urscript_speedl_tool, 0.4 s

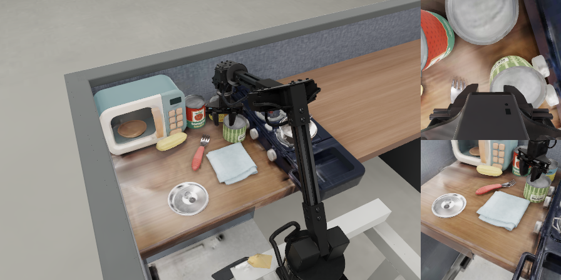R 35 565 642, 0 100 0, 100 0 1, 27. Camera 621, 0 71 71, 100 0 0

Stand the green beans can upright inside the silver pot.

speedl(in_tool([0.001, 0.000, 0.009, 0.00, 0.01, -0.04]), a=5)
rq_move(255)
